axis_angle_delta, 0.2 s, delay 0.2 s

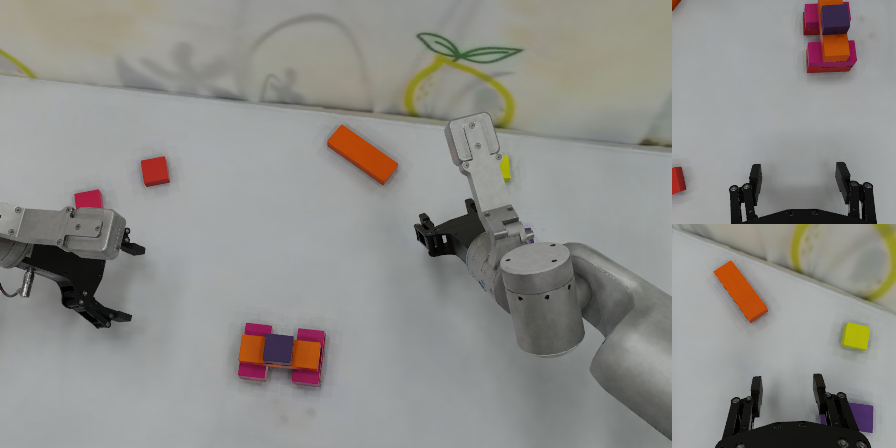R 514 -82 77, 56 26 -79, 43 -90 1, 48. L 399 269 70, 0 -61 -79, -100 0 0, 70. Camera 157 5 1023, 33 4 -94, 12 -99 0

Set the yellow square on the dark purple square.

right position: 5.4 -5.8 -2.2; rotation: 0.08 -0.21 -0.97 17.0; gripper: 4.9
left position: 0.0 0.0 0.0; rotation: 0.90 0.41 -0.12 0.1; gripper: 7.1
